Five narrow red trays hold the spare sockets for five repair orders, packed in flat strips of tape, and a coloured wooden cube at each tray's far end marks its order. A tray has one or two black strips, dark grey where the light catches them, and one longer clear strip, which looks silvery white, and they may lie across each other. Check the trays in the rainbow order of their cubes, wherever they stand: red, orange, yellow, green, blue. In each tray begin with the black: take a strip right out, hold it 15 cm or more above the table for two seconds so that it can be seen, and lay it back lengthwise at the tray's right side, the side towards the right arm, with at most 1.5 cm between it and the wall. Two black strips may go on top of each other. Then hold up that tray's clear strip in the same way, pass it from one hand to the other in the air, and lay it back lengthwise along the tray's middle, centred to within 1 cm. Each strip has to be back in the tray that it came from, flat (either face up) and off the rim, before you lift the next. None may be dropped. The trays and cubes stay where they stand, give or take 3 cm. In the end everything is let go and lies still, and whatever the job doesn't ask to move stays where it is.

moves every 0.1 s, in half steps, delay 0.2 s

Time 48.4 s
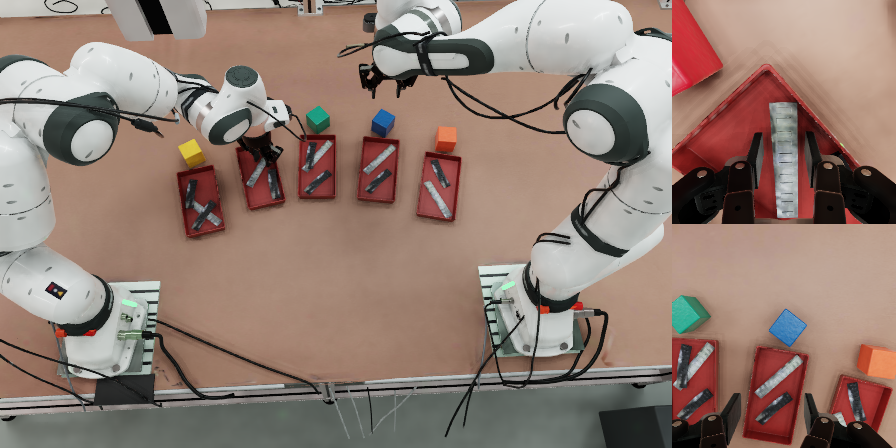C567 R527751447500600500600500503058e601642361 L445804432499600499589500455036e387658369

hold
L500500496
L500500496
hold
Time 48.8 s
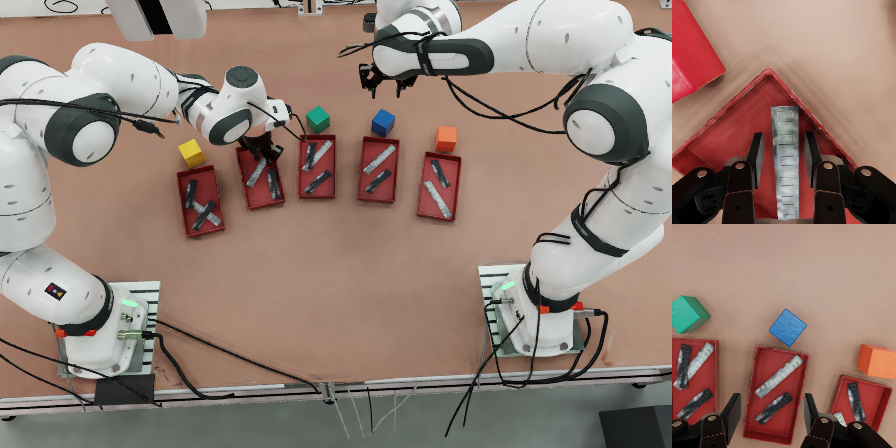C567 R527751447500600500600500503058e601642361 L445804433499600500589501455036e387658369

hold
L496500498
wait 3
L498500498500498500464
L498500498500498500464
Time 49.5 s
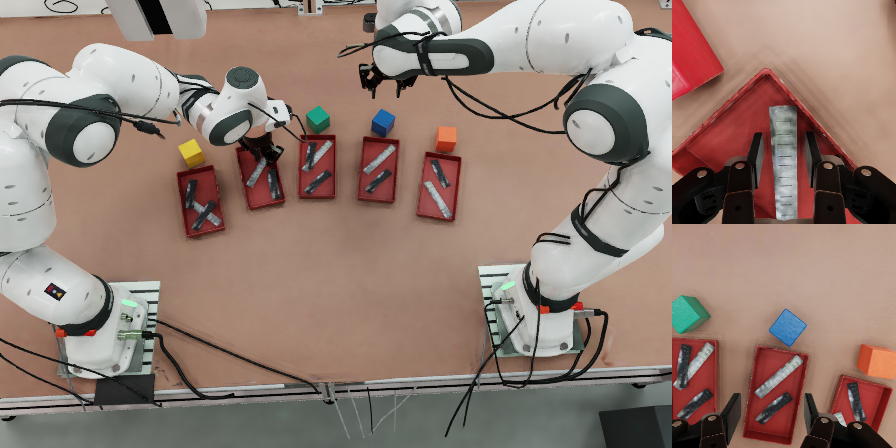C567 R527751447500600500600500503058e601642361 L445804433499600500589501455036e387658369

L498500498498498500466
L494500496498500502481
L494500496498500502481
L494500496498500502481
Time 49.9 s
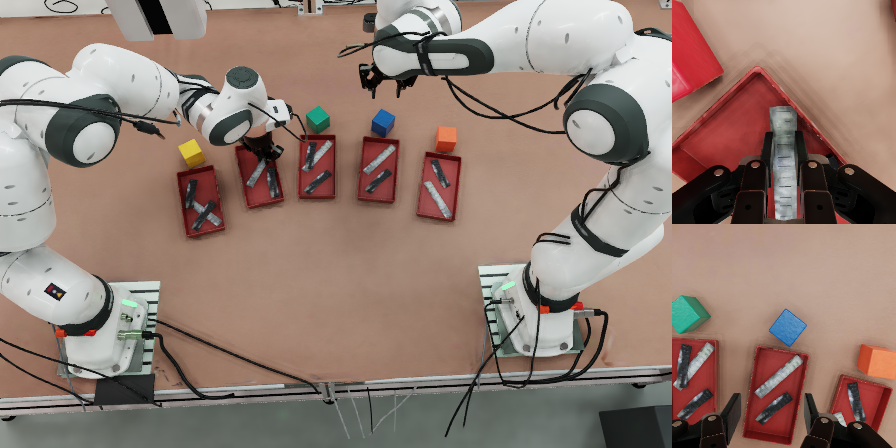C567 R527751447500600500600500503058e601642361 L446804433500600501590501456019e387657369

L494482496
L494462496
R487502489506496500500 L494434496498488502490
R471504480512494503500 L496406496498478502490
R444506464522486505500 L496390494498464500490
R425510449532482506500 L499384492498454498490
R410512432540478508500 L499388490496446498490
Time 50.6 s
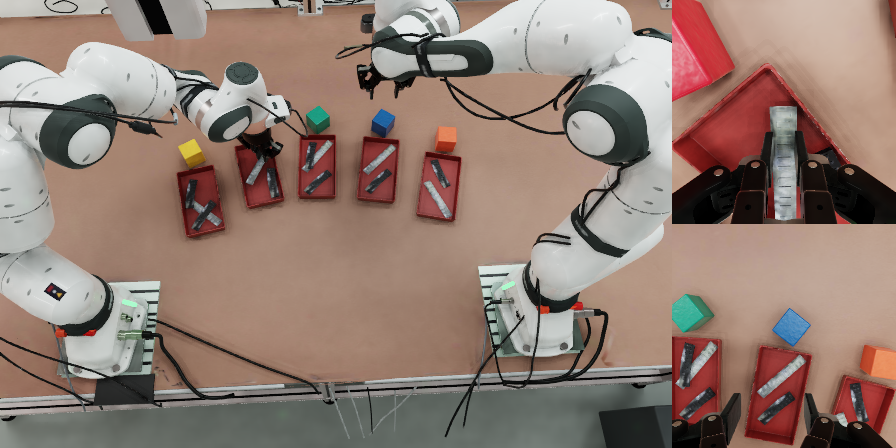C567 R525751446499600501600501505058e600642361 L445799433498600501592502461019e386655367

R405508418546478509500 L499398488496444498490
R403504412547476511500 L497404492496444498490
R403500410547476511500 L496408496496444496490
R403500410547474513500 L494410504496444496490
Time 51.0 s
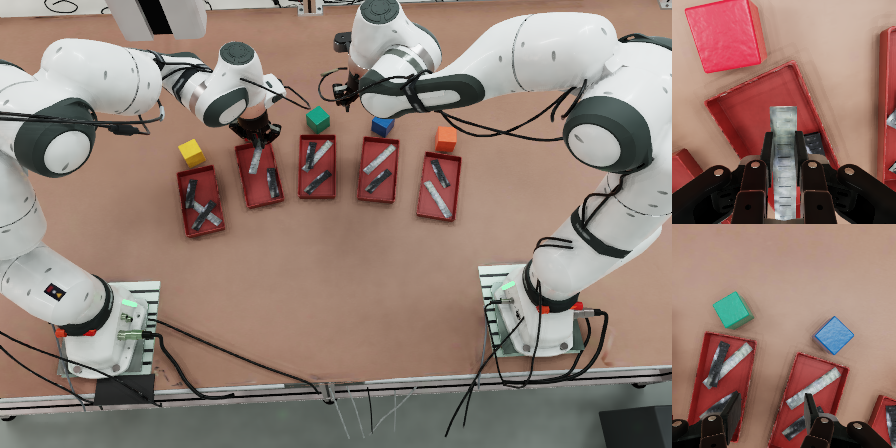C567 R509754439493598518598503518058e598641358 L445785435498600502599502486019e383650360

R403500414545474515500 L491410511494444496490
R399502414545474515500 L491412519494444496490
R395504413543472517500 L492414526494444496490
R385510417537474516500 L494418528494444496490
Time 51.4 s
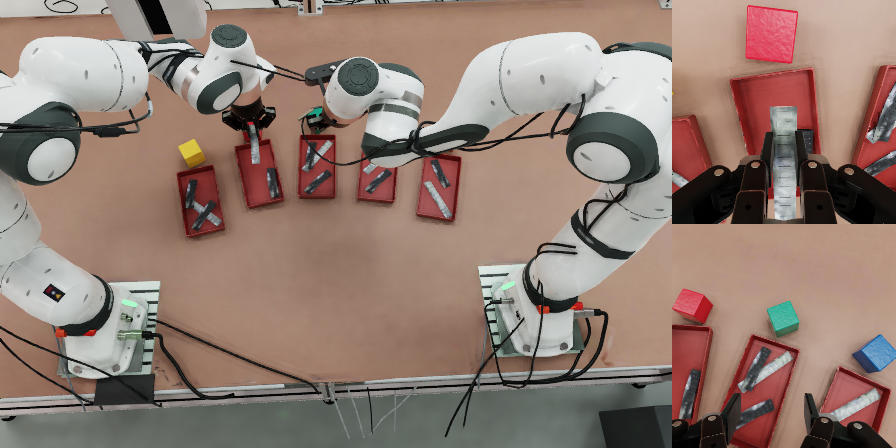C567 R492754428485591540595502532058e595641354 L442774437498600502599502515019e380646355

R375518422533474514500 L496422526494446496490
R363522445519482511500 L503442514494464494490
R354522469510490507500 L510458503494480494490
R364524501504494504500 L514472493494490494490
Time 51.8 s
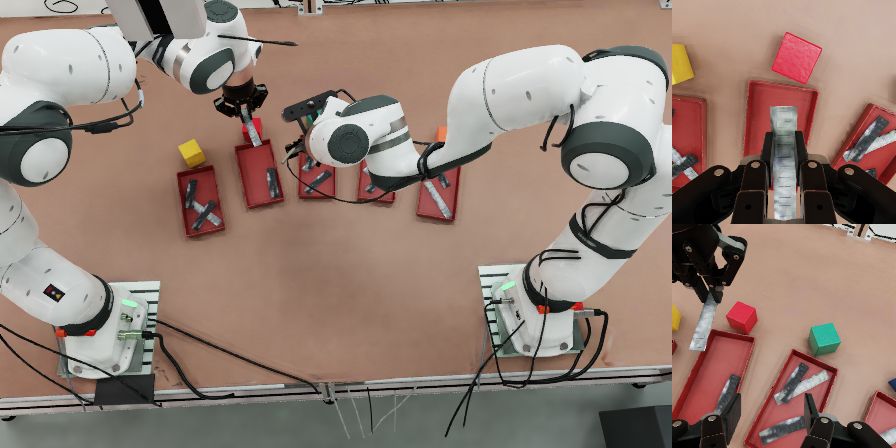C567 R475754415473578556589499545058e589643354 L438764443498600502590501543019e378645354

R372526526 L515480487494494496490
R399530544 L515480487494498496490
R421528553 L515480487494498496490
R439524552 L513480491494500496490
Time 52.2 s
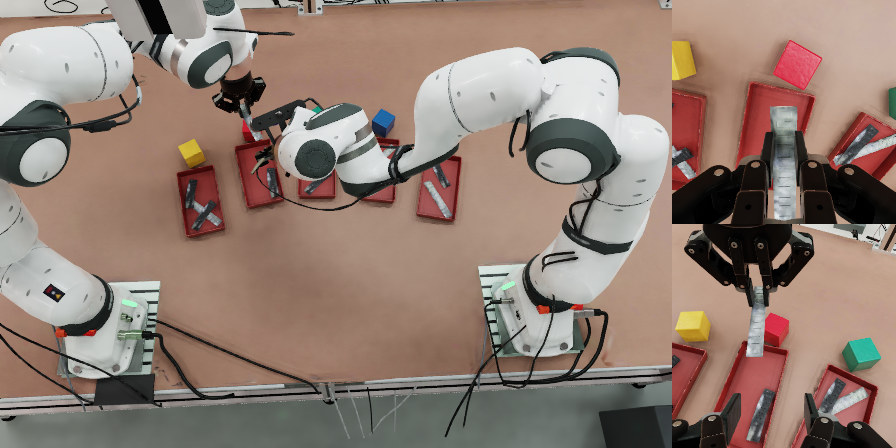C567 R460756415471577557589500545058e580649359 L438763444498600502589501547019e377645354

R451518549 L508484495
R459514540 L502490498
R464510534
R468510526
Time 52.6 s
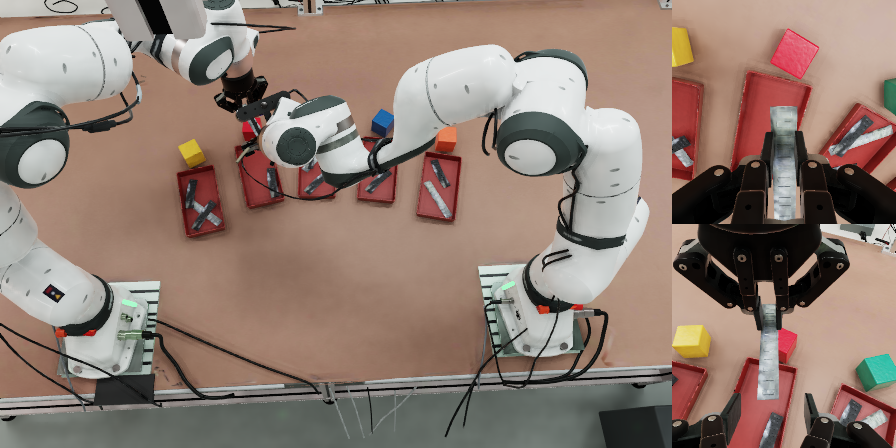C567 R452759425471577557589500545058e574656365 L440760442500600500588500548019e377644353

R473510522 L498504500
R477510519 L500504500
R479510517 L500504500
R481508509 L500504500
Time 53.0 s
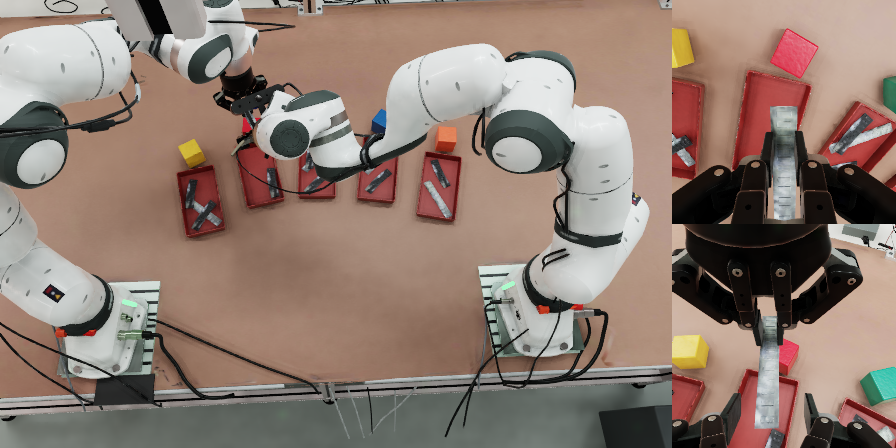C567 R449760429471577557589500545058e571659368 L440760442500600499588500547019e377644353

R486506501 L500504500
R488504497 L500504500
R490504493 L500504500
R490504493 L500504500
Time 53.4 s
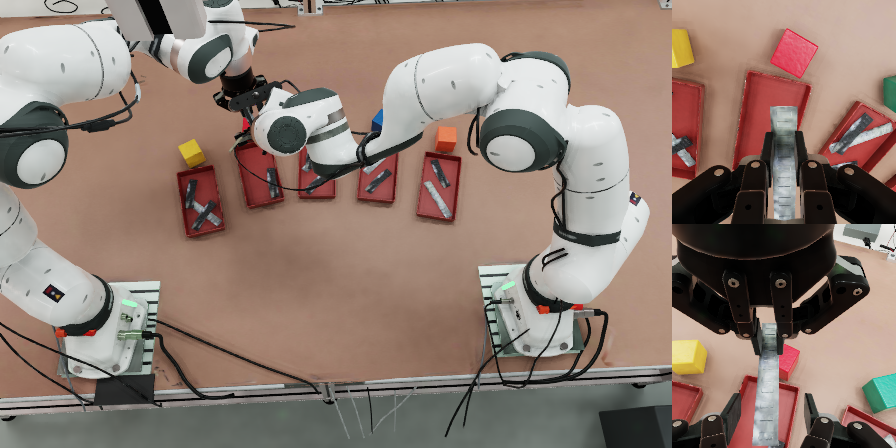C567 R448760431471577557589500545058e570660369 L440760442500600499588500547019e377644353

R490504493 L500504500
R490504493 L500504500
R492502494 L500504500
R494502496
R496500498
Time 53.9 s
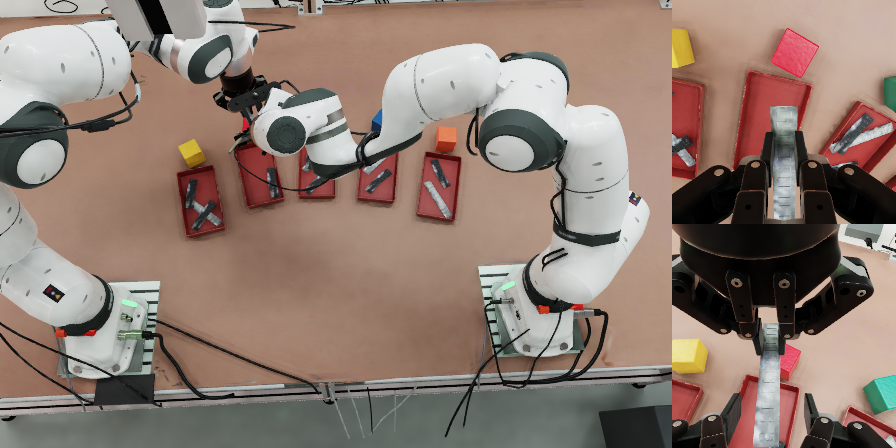C567 R447761431471577557589500546058e570660369 L440760442500600499588500547019e377644353

hold
hold
hold
hold
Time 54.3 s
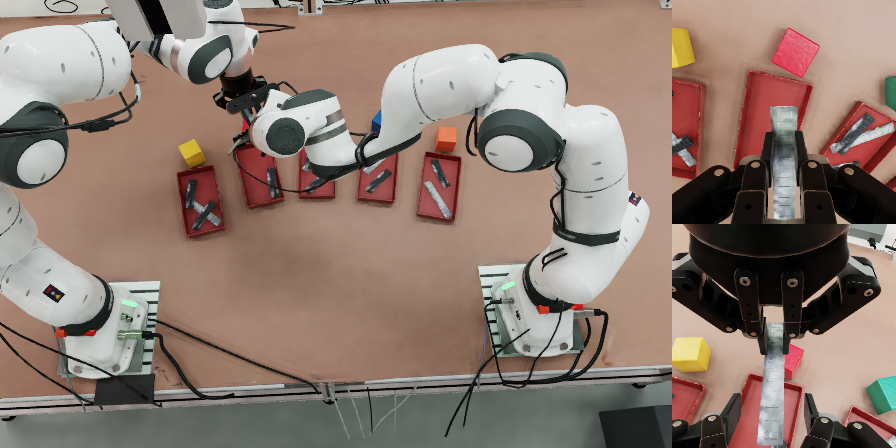C567 R447761430470577557588499547058e570661369 L440761442500600499588500547019e377644353

hold
hold
hold
hold
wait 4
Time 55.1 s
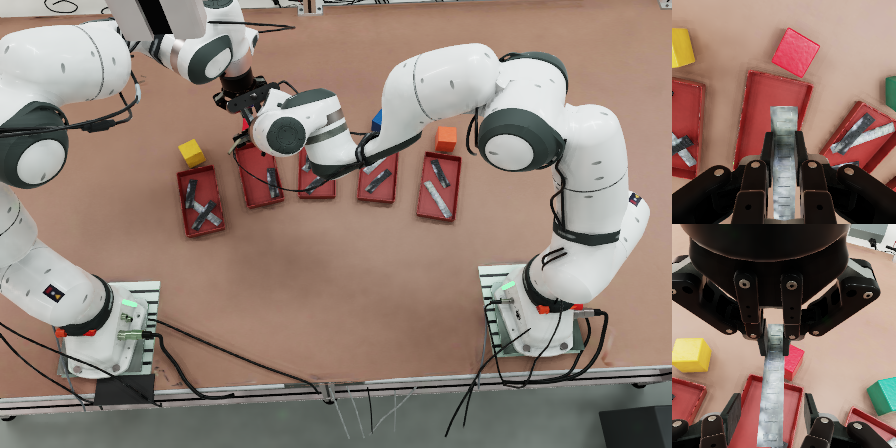C567 R446761430470577557588500547058e570661369 L440761442500600499588500547019e377644353

R502500500500502500460
R502500500500502500460
R502500500500502500460
R502500500500502500460
R502500500500502500474
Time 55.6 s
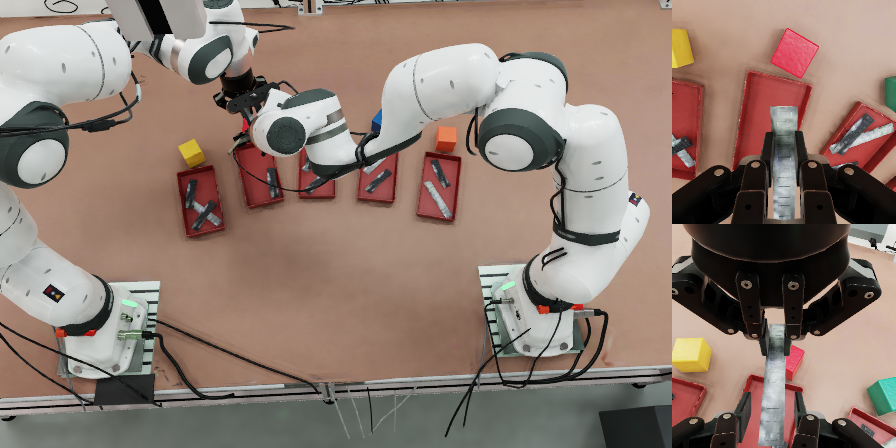C567 R446761430470577557588500547034e570661369 L440761442500600499588500547019e377644353

R500500500500502500480
R500500500500502500480
R500500500500502500480
hold
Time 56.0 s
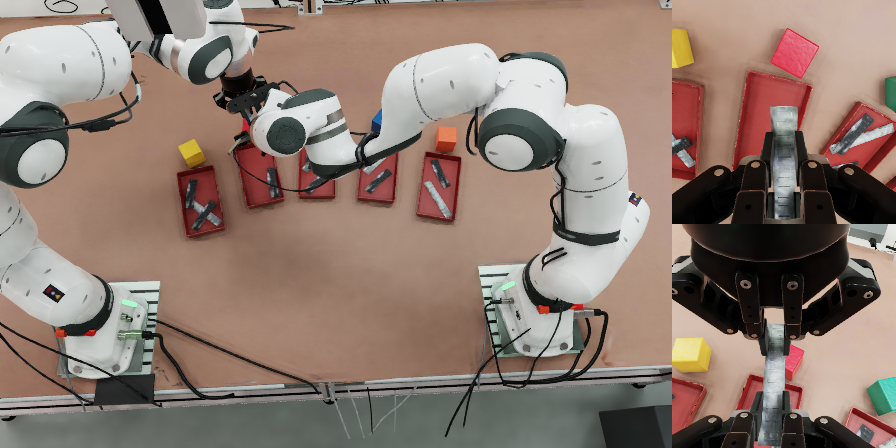C567 R446761430470577557588500547020e570661369 L440761442500600499588500547019e377644353

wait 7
L500500500500500500526
L500500500500500500526
L500500500500500500526
L500500500500498502515
hold
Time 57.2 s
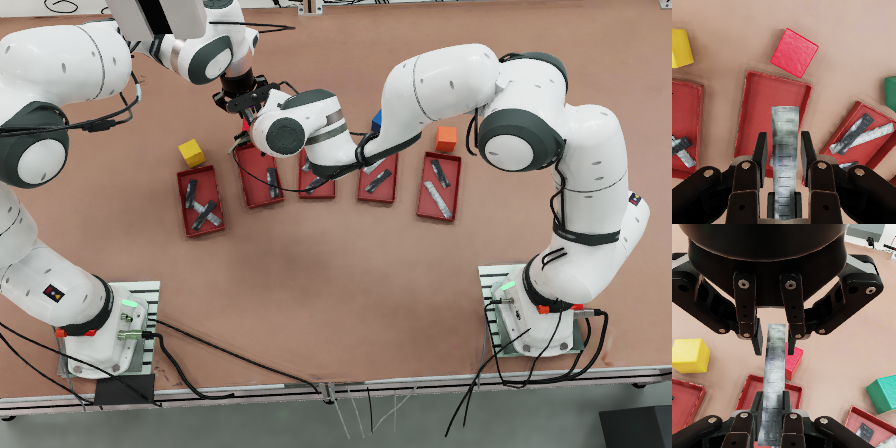C567 R447761430470577557589500546020e570661369 L440761442500600499589500546043e377644353

hold
hold
hold
hold
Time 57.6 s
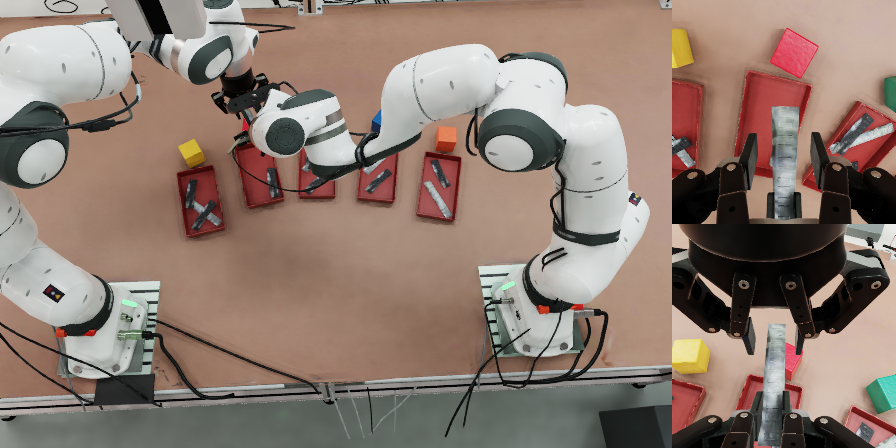C567 R447761430470576557589500546020e570661369 L440761442500600499588500547045e377644353

hold
hold
hold
hold
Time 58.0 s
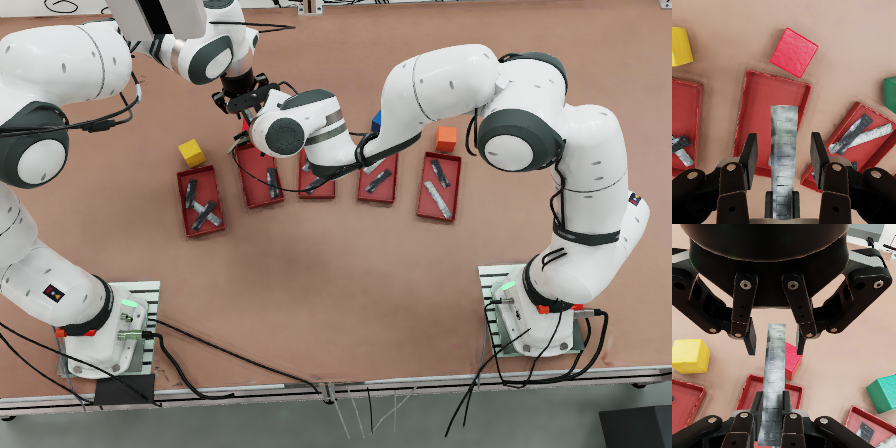C567 R446761430470577557589500546020e570661369 L440761442500600499588500547045e377644353

hold
L493474510
L489448517
L461428542502510500500
L432418564502518500500
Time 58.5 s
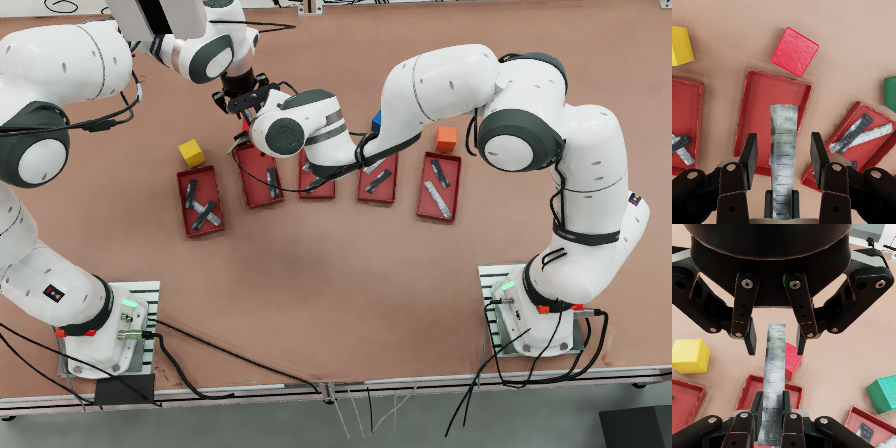C567 R446761430470576557589500546020e570661369 L440760442500600499588501548045e377644353

R499514490498502496490 L395432580502530500500
R497530482498508494490 L370450588502538500500
R496556466497516488490 L360466589502542498500
R491578451497522482490 L362476586500544498500
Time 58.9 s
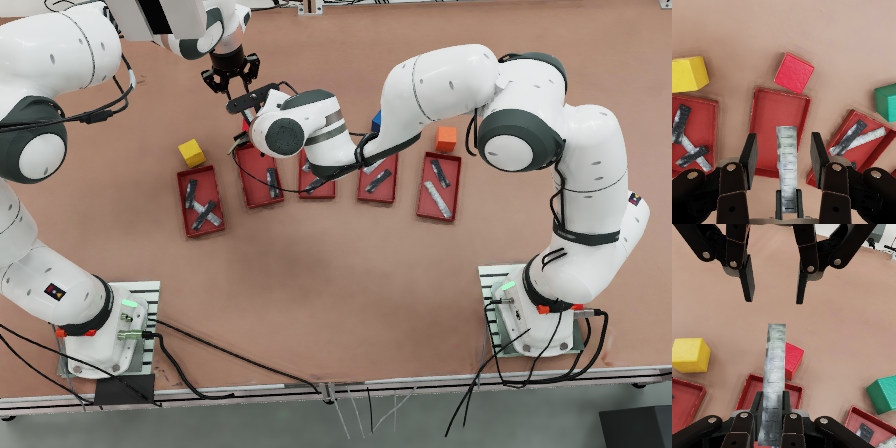C567 R446761430471577557589499546020e569661369 L433751452499600499591501540045e375644354

R486600441497530478490 L370480584500544498500
R482614435497536478490 L378484587500546498500
R481620445497534482490 L401488578498540498500
R480620461497528486490 L420494569498534498500
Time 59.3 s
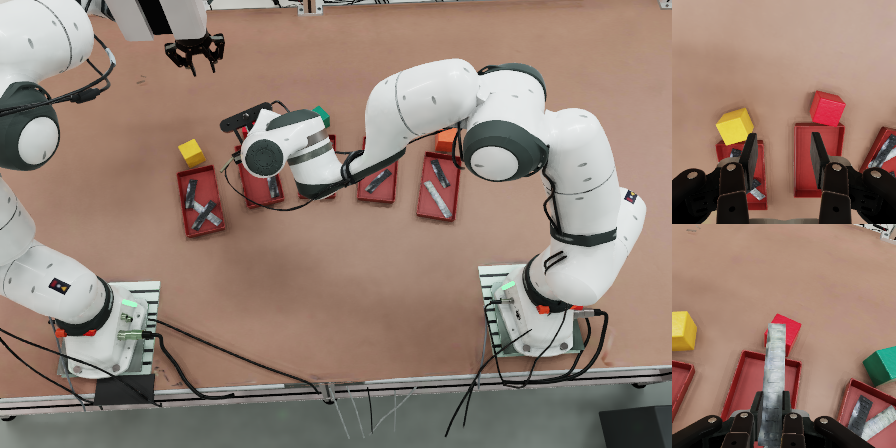C567 R447772423485580558592490539020e563667367 L412747465499600500598501521045e371645357

R485604483498520494490 L453498545498524498500
R490586499500514498490 L480500527498516498500
R495562510502512502490 L497500510498510496500
R499542512502510504490 L502498504498506496500
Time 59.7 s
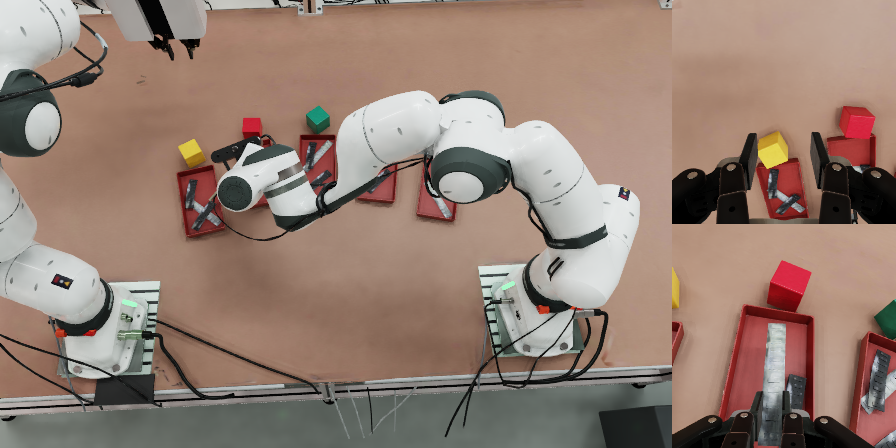C567 R444790414498581558594482530020e552680365 L399746474498600500600502507045e369647362

R497526510502508504490 L502496502500506496500
R496518506504506504490 L500496500500506496500
R496508506504506506490
R496502504504504506490
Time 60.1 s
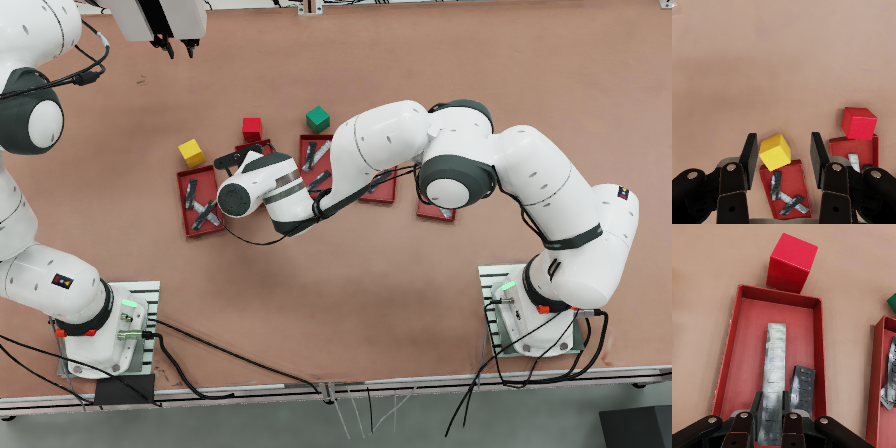C567 R445799415500582557594481527020e549686366 L399746475498600500600502505045e369647363

R496498506504504506490
R496496506504504506490
R496496506504504506490
R496496506504504506490
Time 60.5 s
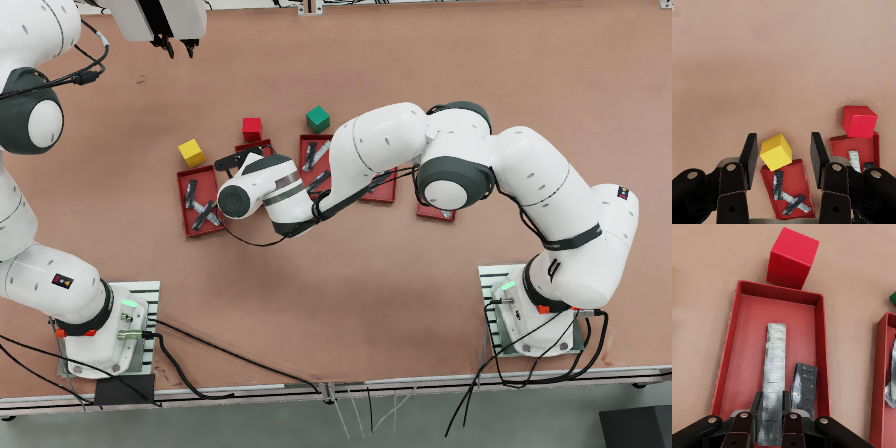C567 R445800415500582557594481527020e549687366 L399746475499600500600501503045e369647363

R496496506504502504490
R496496504
R498496504
R498498502
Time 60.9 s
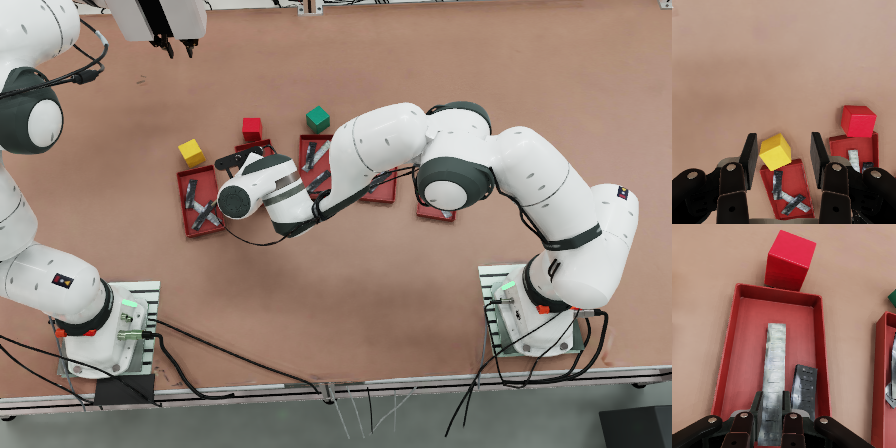C567 R444800415500581558595482525020e549687365 L399746475500600499600500503045e369647363

hold
hold
hold
R500500500500500500514
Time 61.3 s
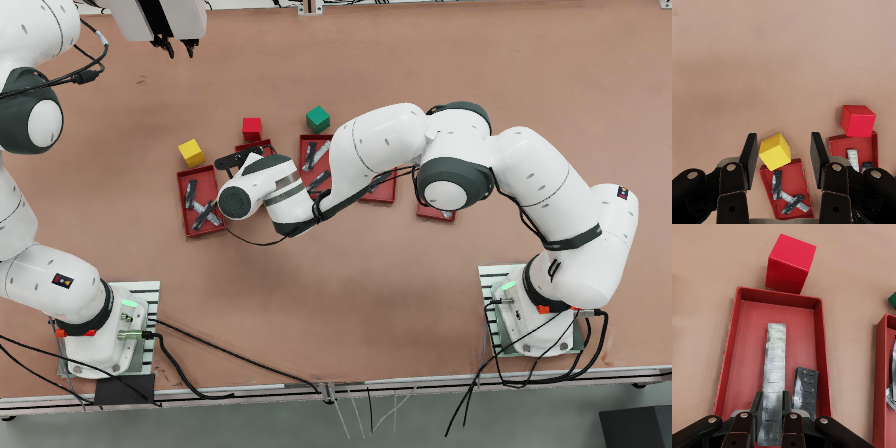C567 R444800415499581559595482525020e548687365 L399746475500600499600500503045e369647363

R500498500500500500506
R500498500500500500506
hold
R500480500
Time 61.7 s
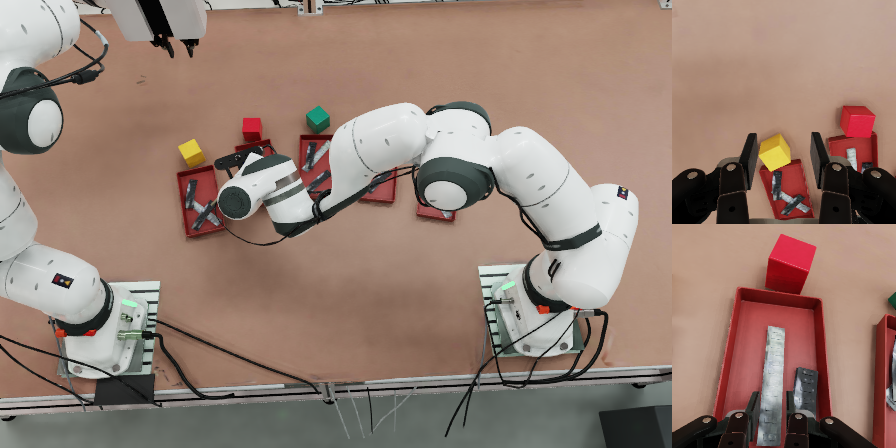C567 R444800416499581559595482525026e548687365 L399746476500600500600500503045e369647363

R502460498
R506422498494500500500 L500502496
R512388497490500497500 L500502496
R564390496482500497500
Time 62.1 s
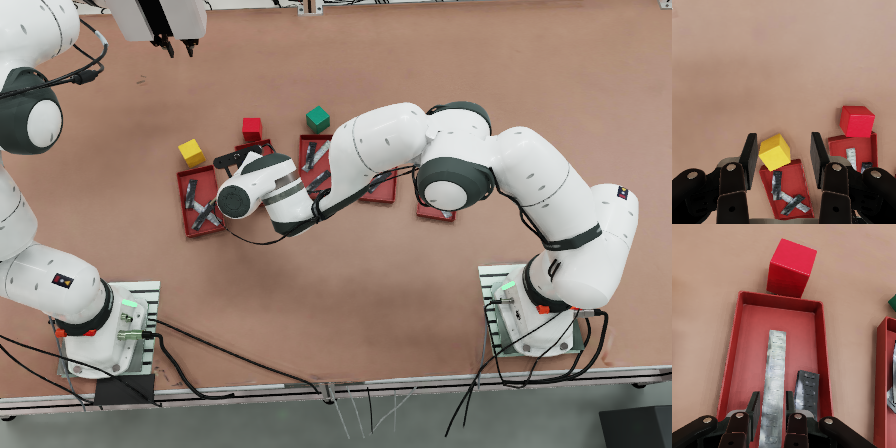C567 R443798416499581559595483525025e549686365 L399745476500600500600500503045e369647363

R621408496476500493500
R675446495473498490512
R707474491470496492512
R719490484468496492511
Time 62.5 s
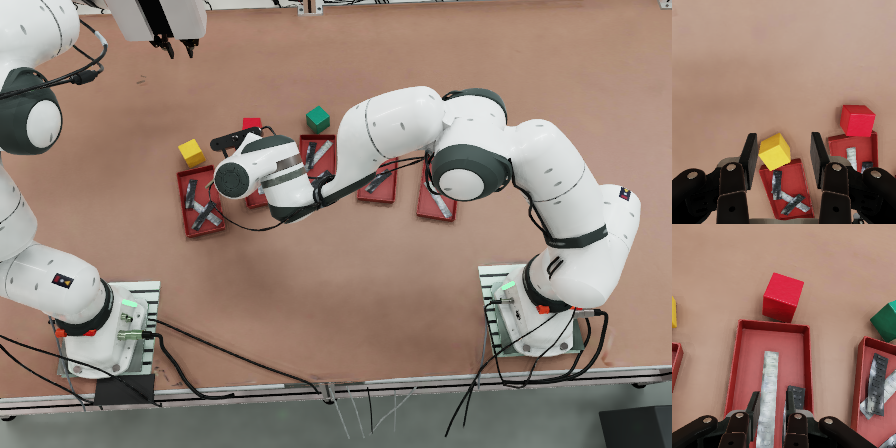C567 R446784418498583555596486525026e555676366 L399746475500600500600500503045e369647363

R724496478470496492500
R722492474470496492500
R716490474472496494500
R712486473472496494500
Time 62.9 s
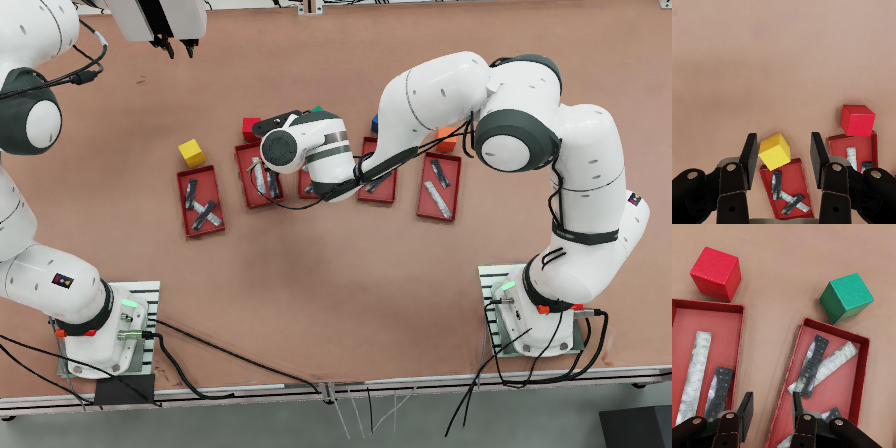C567 R471784421499590544596488527037e571661370 L399745475500600500600500503045e369647363

R710486475474496496500
R708484477474496496500
R706484477476496496500
R704484479476496496500
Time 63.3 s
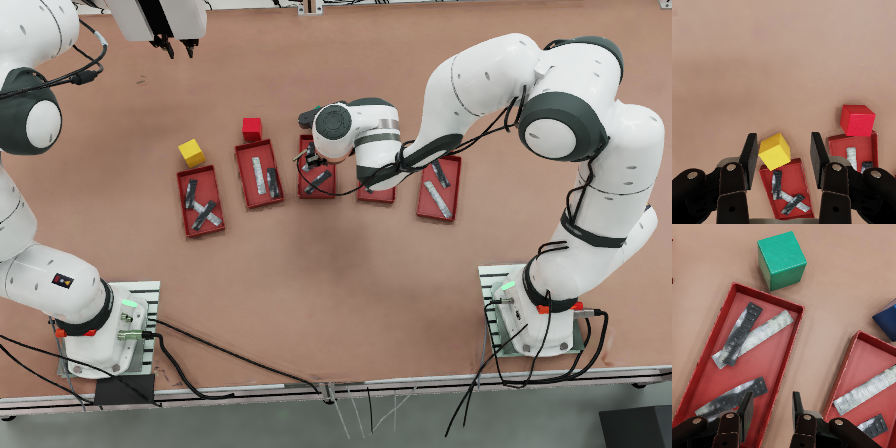C567 R498784422499595532595491529037e586650367 L399745475500600500600500503045e369647363

R700486478478496497500
R698486478480496497500
R696486480480498497500
R694490480480498497500
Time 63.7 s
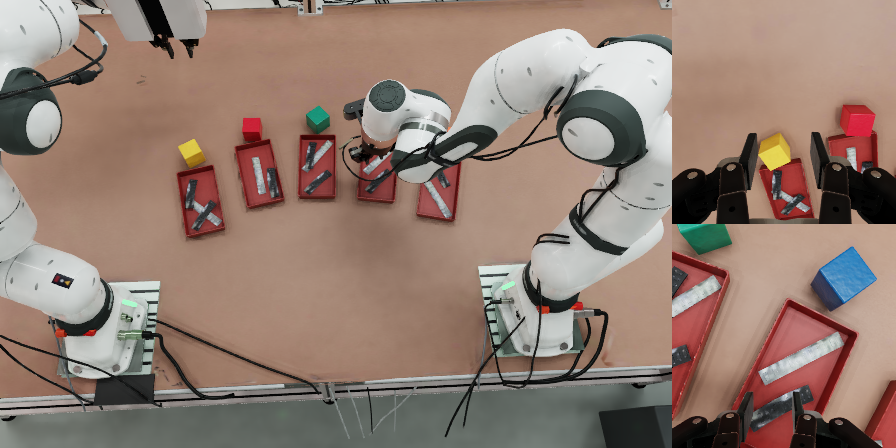C567 R524784422500598519595494531037e598643361 L399745475500600500600500503045e369647363

R692492482482498499500
R671508483484498499500
R653522482484498499500
R612530479486498499500
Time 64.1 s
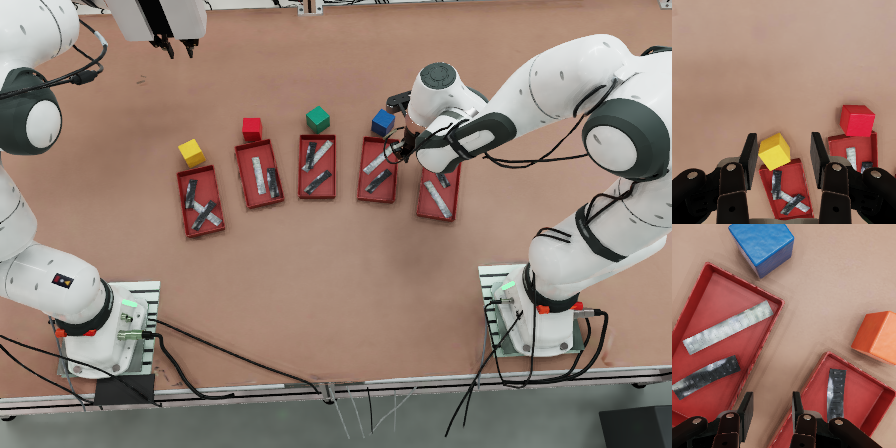C567 R550784423500600508595497532037e605639353 L399745475500600500600500503045e369647363

R578532477490496499500
R541522479494496500500
R519514479
R511510481
